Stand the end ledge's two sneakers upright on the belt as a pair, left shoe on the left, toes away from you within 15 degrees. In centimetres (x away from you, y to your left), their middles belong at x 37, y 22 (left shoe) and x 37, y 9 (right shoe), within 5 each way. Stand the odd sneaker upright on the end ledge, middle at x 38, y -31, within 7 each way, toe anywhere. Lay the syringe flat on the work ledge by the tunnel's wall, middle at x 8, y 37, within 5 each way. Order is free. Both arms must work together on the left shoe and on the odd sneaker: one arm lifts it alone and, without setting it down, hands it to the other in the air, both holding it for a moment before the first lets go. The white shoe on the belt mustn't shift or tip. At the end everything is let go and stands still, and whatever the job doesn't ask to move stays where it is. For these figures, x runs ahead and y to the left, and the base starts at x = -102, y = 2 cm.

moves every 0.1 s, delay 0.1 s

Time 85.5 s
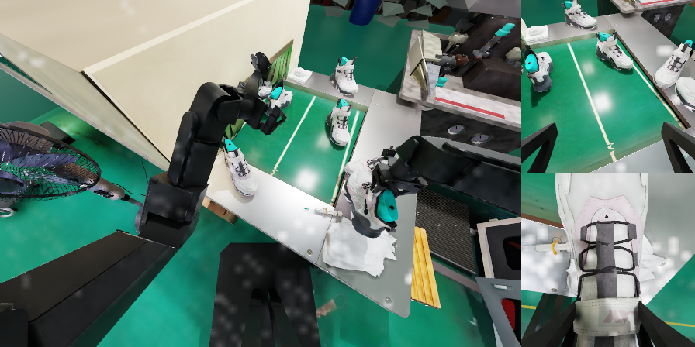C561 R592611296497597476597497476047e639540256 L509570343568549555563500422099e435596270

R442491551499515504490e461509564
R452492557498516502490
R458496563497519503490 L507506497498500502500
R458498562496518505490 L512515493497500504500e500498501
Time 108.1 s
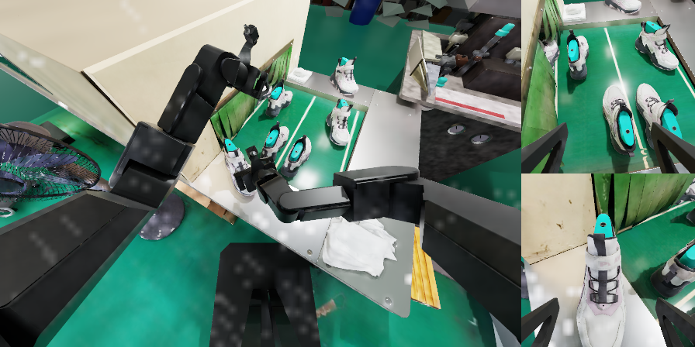C561 R489612322455550574585501552091e579577292 L498569373550561562578500437079e426574291

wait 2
R494507510
R487515519500499500500
R479525533500500500500
R475530543500500500500
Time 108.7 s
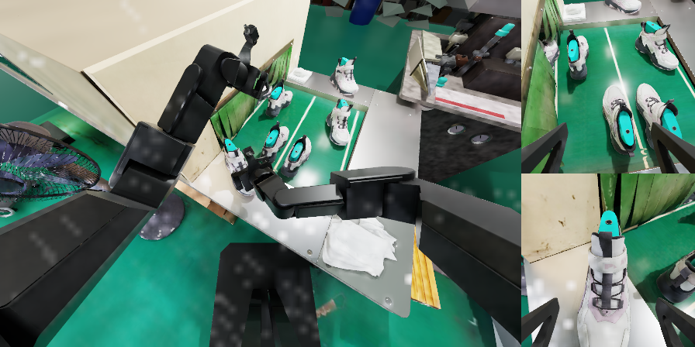C561 R484617325452550572583501555091e577578292 L498569373550561562578500437079e426574291

R480530543
R487526539500503498500
R492518528500503499500
R495511521e486504498
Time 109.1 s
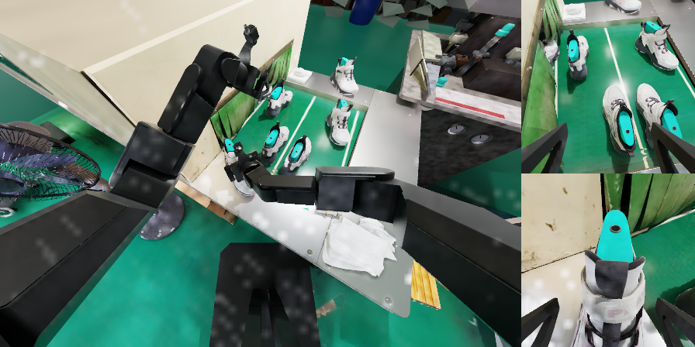C561 R475627338451550571583500556091e568579293 L498569373550561562578500437079e426574291

R497503511
R500501504
hold
R499498500
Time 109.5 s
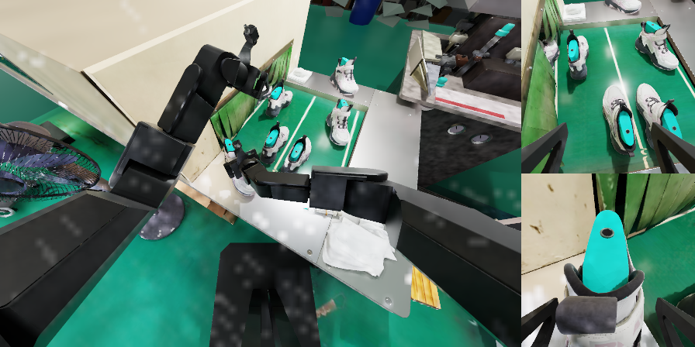C561 R474629342453551572584500555091e565580292 L498569373550561562578500437079e426574291

R499498500
R499498500
hold
R499498500
